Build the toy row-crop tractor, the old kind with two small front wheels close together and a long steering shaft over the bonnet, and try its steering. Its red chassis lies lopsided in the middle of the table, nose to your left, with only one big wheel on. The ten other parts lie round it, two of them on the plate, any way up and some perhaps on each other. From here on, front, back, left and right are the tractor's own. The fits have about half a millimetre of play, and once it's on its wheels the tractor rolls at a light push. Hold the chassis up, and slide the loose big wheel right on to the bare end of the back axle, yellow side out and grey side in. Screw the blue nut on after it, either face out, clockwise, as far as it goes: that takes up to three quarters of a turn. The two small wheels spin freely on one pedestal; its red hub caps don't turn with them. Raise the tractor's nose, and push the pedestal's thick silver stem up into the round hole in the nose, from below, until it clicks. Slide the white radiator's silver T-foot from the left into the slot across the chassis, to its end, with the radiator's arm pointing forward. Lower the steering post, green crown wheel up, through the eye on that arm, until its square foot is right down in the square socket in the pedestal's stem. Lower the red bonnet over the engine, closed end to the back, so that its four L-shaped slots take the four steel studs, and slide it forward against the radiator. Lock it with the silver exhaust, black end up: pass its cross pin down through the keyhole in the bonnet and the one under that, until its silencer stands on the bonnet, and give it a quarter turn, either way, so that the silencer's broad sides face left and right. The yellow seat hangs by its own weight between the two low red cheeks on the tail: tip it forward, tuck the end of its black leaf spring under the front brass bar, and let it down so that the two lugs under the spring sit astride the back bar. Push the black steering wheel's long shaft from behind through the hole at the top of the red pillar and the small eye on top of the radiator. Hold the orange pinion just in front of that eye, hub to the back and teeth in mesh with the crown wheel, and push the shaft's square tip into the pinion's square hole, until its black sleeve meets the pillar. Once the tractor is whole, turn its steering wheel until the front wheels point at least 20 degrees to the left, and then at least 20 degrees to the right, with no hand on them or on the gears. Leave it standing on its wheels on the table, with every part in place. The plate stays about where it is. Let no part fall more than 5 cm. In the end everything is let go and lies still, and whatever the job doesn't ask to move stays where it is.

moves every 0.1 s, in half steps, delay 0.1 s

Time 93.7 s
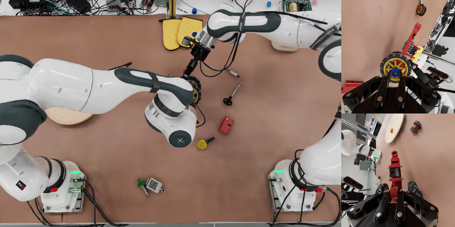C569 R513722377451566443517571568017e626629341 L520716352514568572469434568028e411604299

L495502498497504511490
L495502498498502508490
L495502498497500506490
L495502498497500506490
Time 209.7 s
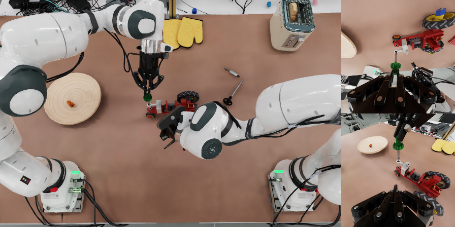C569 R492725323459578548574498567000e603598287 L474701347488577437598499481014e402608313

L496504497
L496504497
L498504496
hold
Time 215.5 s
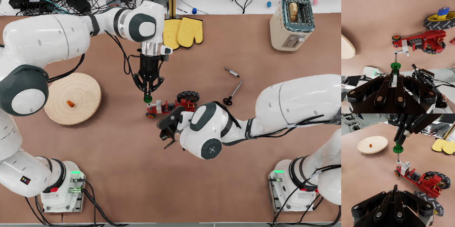C569 R492725323459578548574497567000e603598287 L473704346488576436598499481014e403608313

L498514501
L498512501
L499510503
L499508503
L499504503
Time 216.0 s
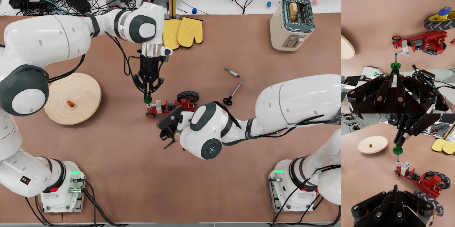C569 R492725323459578548574497567000e603598287 L473706346488576437598499481014e403609314

hold
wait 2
L498504501
L497508499
L497518499
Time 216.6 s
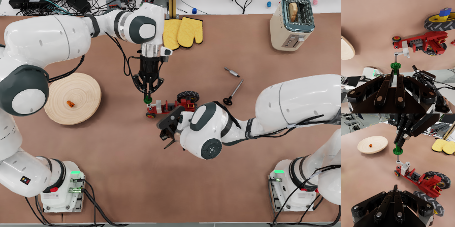C569 R492725323459578548574497567000e603598287 L473707346488577437598499481014e403609314

L497528499
L498534501
L500538500
L500538500
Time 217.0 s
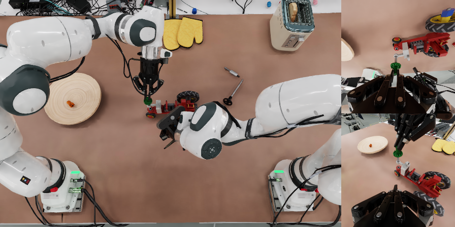C569 R492725323459578548574497567000e603598287 L473710346488577437598499481014e403609314

L501536502
L501528502
L502520504
L499510503
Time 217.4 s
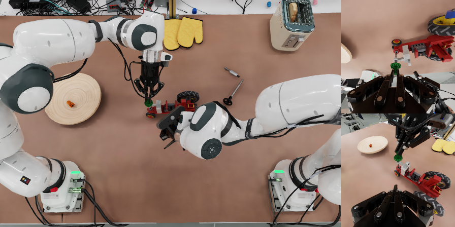C569 R492725323459578548574497567000e603598287 L473715346488577437598499481014e404611316

L499504503
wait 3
L499502503
L499504503
L501506502
L500508500
L502510499
L500510500
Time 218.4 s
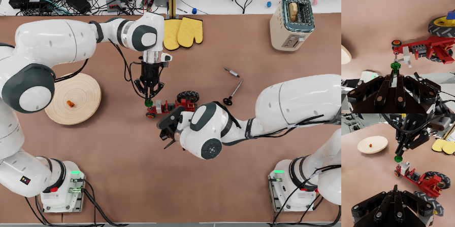C569 R492725323459578548574497567000e603598287 L473717347489577437598499481014e404611316

L500512500
L500510500
L499510498
L499510498
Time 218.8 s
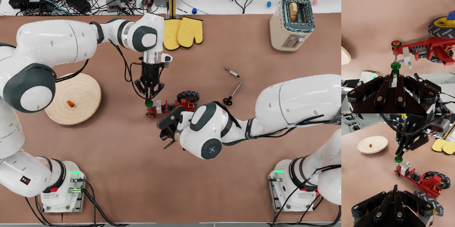C569 R492725323459578548574497567000e603598287 L473718347489577437598499481014e404612317

L499512498
L499512498
L499512498
L499512498
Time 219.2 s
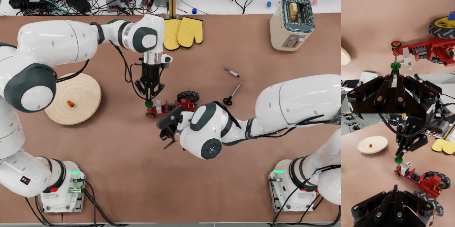C569 R492725323459578548574497567000e603598287 L473719347489577437598499481014e405612317

L500510500
L500510500
L500508500
L500506500
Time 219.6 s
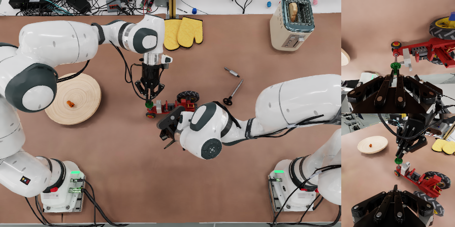C569 R492725323459578548574497567000e603598287 L473720347489577437598499481014e405612317

L500504500
L500504500
L500504500
L500504500
L500504500
L500504500
L498504501
L498504501
L498504501
L498504501
L498504501
L498504501500500500517
L498504501500500500517
L498504501500500500517
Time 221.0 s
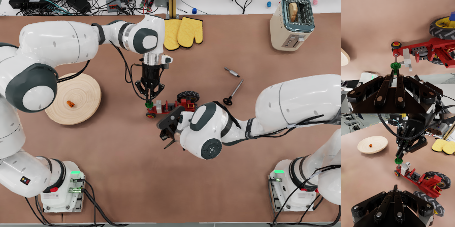C569 R492725323459578548574497567000e603598287 L473720347488577437598499481018e405613317

L499502498500500500508
hold
L501496497
L501494497
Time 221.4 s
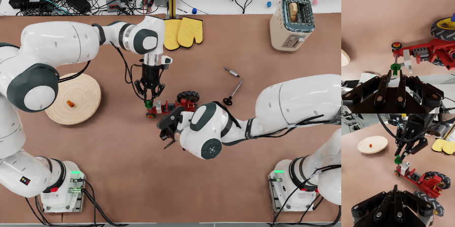C569 R492725323459578548574497567000e603598287 L473721347488577437598499481030e405613317

L501494497
L501494497
L501494497
L501494497
L499494498
L500494500
L500494500
L500494500
L499496498
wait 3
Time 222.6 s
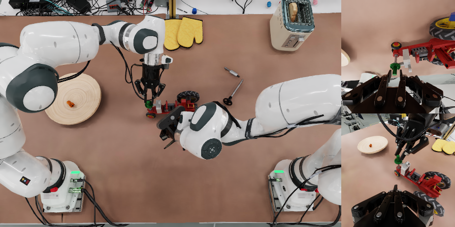C569 R492725323459578548574497567000e603598287 L474721347488577437598499480030e405613317

hold
R516498505502496495500 L499496503
R533498510501492490500 L502492508499500498500
R571500514503476476540 L504480520
R604498516505460463540 L508468532501498497500
R620494512507450458540 L509458538
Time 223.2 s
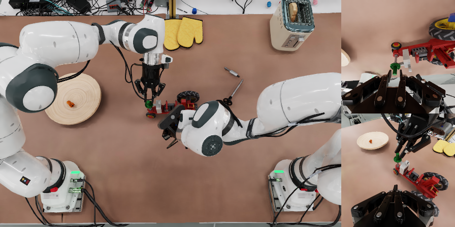C569 R496727324462581545568491573007e604597287 L474720348489578438598499481030e405612317

R604488507506456465540 L506464528
R598488501505454468540 L505462529
R579490495503460473534 L503476519
R582496496503456471522 L501480515497502504500
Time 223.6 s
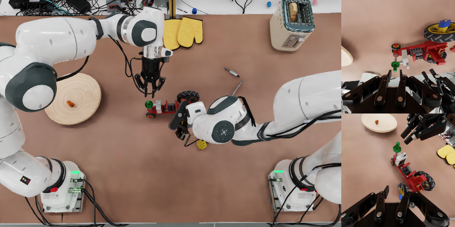C569 R510727326469587538544478587055e612594285 L475715352491578439598497481030e405612317

R569498497502464478510 L500488512
R572500499503460476500 L499488510496502505500
R564498499501466481500 L499494510
R582502503500452475500 L500496509
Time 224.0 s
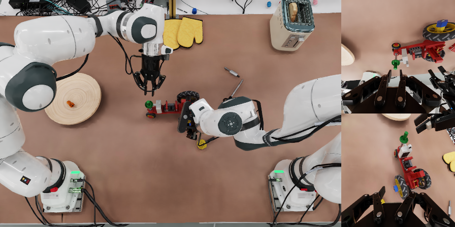C569 R519728326474591533521472594072e617592282 L474712352490578438598497481030e404612317

R601506506499438469500 L501500511
R628514512497420461500 L501502511
R647522515494404455500 L501502511
R669534513490390453500e568490486 L501504511
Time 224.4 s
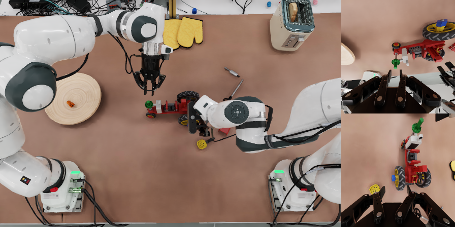C569 R531730329479594525491472596072e622591280 L474711353490578438598497480030e405613318

R688544511484376450500e566492496 L503506510
R693552504479368450500e558494502 L505508509
R694556497474364453500e552496508 L503508505
R667550489476376461500e543498508 L502504504
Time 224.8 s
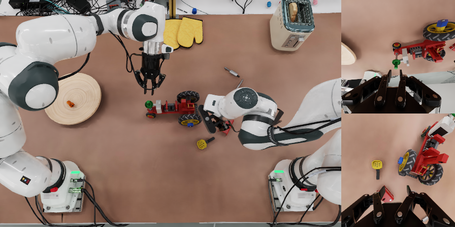C569 R549735333489598516450481584072e626590280 L474712354489577437598498480030e405614319

R638542482477392470500e536498508
R597526477480422479500
R556512476487452489500 L499496498
R520498478494478497500 L498496496
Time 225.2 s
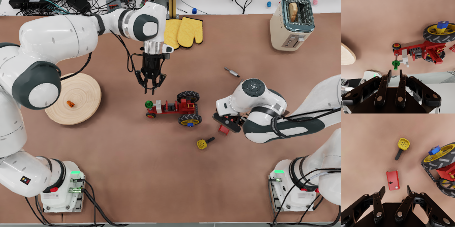C569 R567741333500600504416497554072e629590282 L475712354489577437598498480030e406615320

R502492478497490499500 L498498496
R499490482 L498498496
R501490486 L498498496
R502490487 L498498496
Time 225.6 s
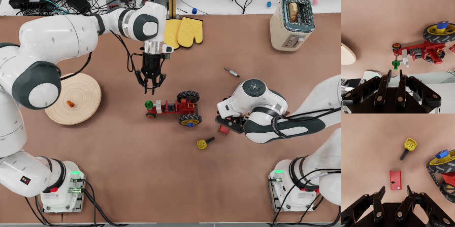C569 R568742332500600503412499548072e629590282 L475712354489577437598498481030e406615320

R503490489 L498498496
R503492494 L498498496
R503496496 L498498496
L498498496
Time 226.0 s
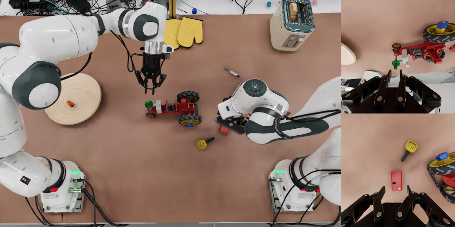C569 R568741331500600502412499548072e631590281 L475712354489577437598498480030e406615320

L496498497
R499504503 L496498497
R499504503 L496500497
R499504503
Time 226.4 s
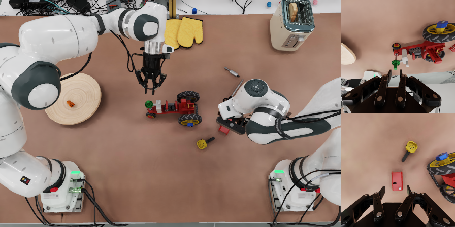C569 R569740330500600502412499548072e632590281 L475712354488577437598499480030e406615319

R499504503
R499504503
R499504503
R499504503
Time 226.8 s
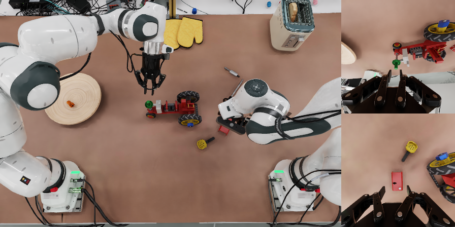C569 R569740330500600502412499548072e632590281 L474712353488577437598499480030e406614319

R499504503
R499504503
R499504503
R499504503
R499504503
R499502503
R497502504
R497502504
R497500504
R496500505
R496498505
R496500505
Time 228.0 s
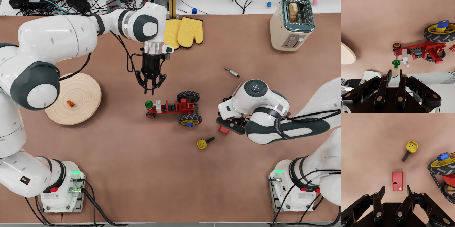C569 R569741330501600502412499548072e632590281 L475712354488577437598499480030e406614319

hold
hold
hold
hold
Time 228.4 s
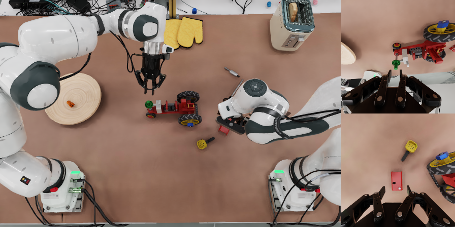C569 R568741331500600502412499548072e631590281 L475712354488577437598499480030e406614319

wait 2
R501504497497500499500
R504512495
R505530493495502498500
R506546490495502498500
R504562491493502499500
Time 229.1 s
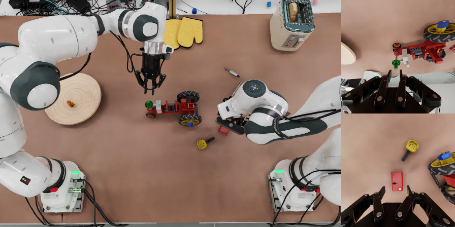C569 R569743331501600502412500547072e629590282 L475712354488577437598499480030e406614319

R502572492493502499500
R500568496496502500500
R496562502
R496546505499502503500
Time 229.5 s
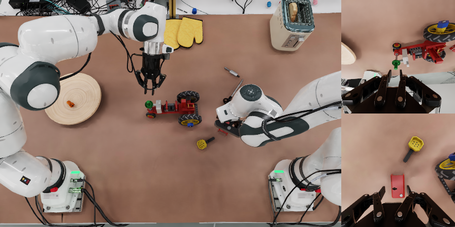C569 R569752329501600500412501548072e620592286 L475712354488577437598499480030e406614319

R493532504
R494518501
R496508500
R496502500
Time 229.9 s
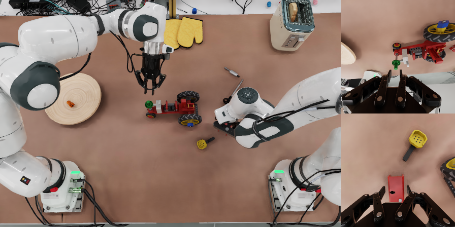C569 R569757330501600501412501547072e612595289 L475712354488577437598499480030e406614319

hold
hold
R500498496
R500500496
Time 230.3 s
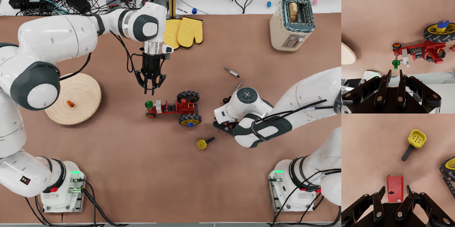C569 R568757331501600501412500547072e611595289 L475712354488577437598499480030e406614319

hold
hold
R504500500
R504500500
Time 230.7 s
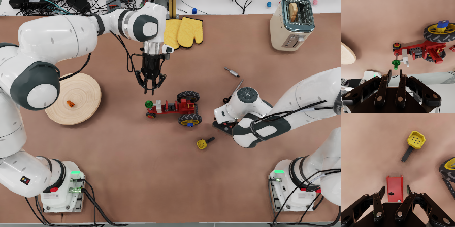C569 R568757330500600500412500548072e611595289 L475712354488577437598499480030e406614319

hold
hold
hold
hold
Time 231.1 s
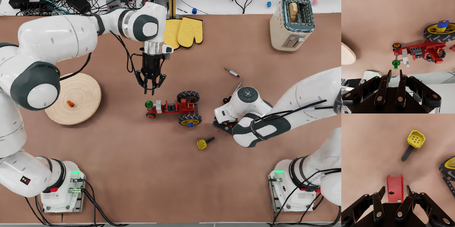C569 R568757330500600500412500548072e611595289 L475712354488577437598499480030e406614319

R501498497500502500460
R502498499500502500460
R502498499501502502460
R502498499501502502460
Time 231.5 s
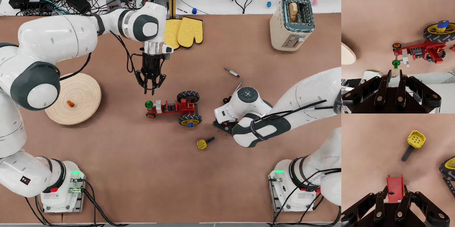C569 R568758330500600500412500548051e611595289 L475712354488577437598499480030e406614319

R502498499500502500460
R501498497500500500460
R501498497500500500460
hold
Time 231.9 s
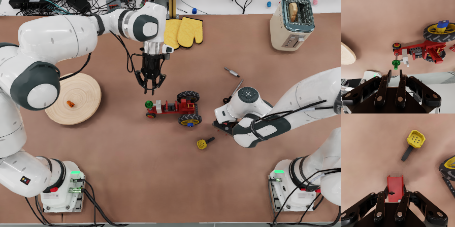C569 R568757330500600500413500549049e612595289 L475712354488577437598499480030e405614319

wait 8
R500490500 L498484501502498499500
R496482505501502502490 L496470500504494500500
R485450510503502505490 L486440496509484504470
R475422516504502507490 L478412489515472506470
R457382517504506507490 L465406478522452511471
R443354517501510506490 L455410468527436515486
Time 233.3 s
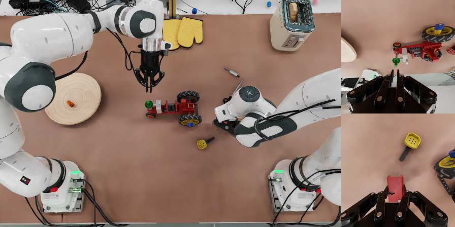C569 R567753331498600502413498550049e617593287 L474706354492579439599500487007e403610315

R422340524500520504490 L448440460529420516500
R406338533501528502490 L446470456528412514500
R389352538502538499490 L446504456525404512500
R377368542500544496490 L449526457523402508500
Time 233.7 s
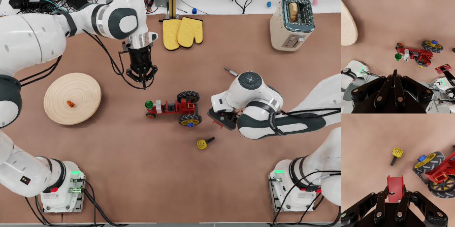C569 R556732333495600501420495560049e631590281 L471697352508587451597505526000e393598300

R364390547500550496490 L451546461515400503500
R351402549499556494490 L454556461513400500500
R339422552497560495490 L456566465507400496500
R327440554494564494490 L460572469504402491500
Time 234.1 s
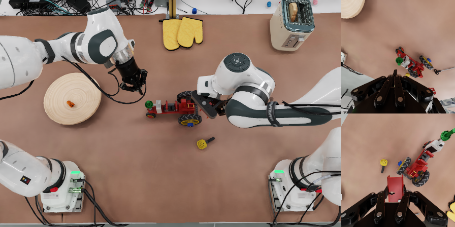C569 R540712338495600504439494579049e631590279 L467705349529590468572501569000e384591284

R320470555494566494490 L466574475500410488500
R317492557493566492490 L475574479498418488500
R334528550493562492490 L483574482495430487500
R350554543492558493490 L492572486492438486500
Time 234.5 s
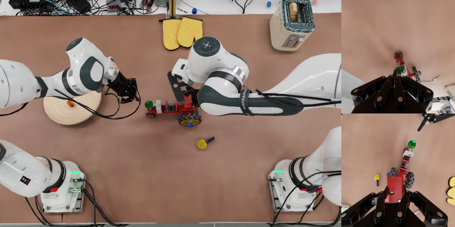C569 R518704343497600504470495595049e616593284 L462718347547587486532497595000e381589277

R383570532493544495490 L496580493495452487500
R413572525494532497490 L499592498493462488500
R442552518496520497490 L510598501495472491500
R455530513497510499490 L521600505494480494500
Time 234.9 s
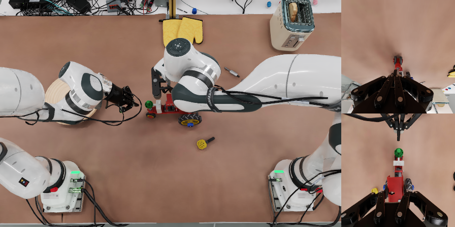C569 R504713347500600502492498600049e600600289 L459729346557582499505498600000e383590280

R465510510 L534582509495488496500
R468502508 L543562513498492496500
R472502506 L545538516500496496500
R473504505 L541522512
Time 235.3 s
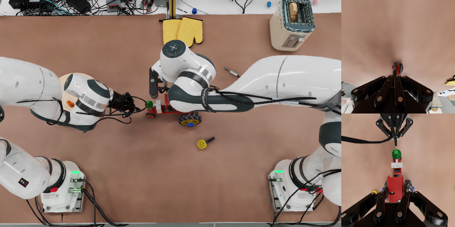C569 R502715348500600502495498600049e597601290 L460741346558581503496499600000e390593289

R475506504 L536510508
R477506504 L530502504
R480508504 L527500503
R484508504 L526500502
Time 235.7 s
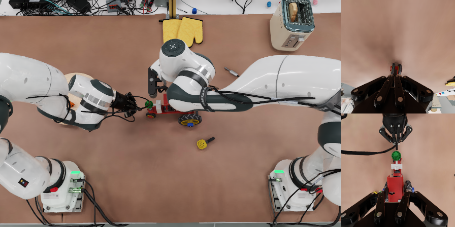C569 R501714348499600502495498600049e596602290 L461743347559581503496499600000e392594293

R492508502 L526500502
R496504502 L522502502
L514504501
R504496500 L505506502
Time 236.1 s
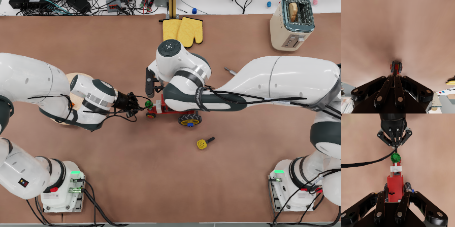C569 R499716349500600501496499600049e594604291 L464742347560580503496499600000e393595293

R506494499 L501504502
R506496499
R506496499
R506496499 L498496501
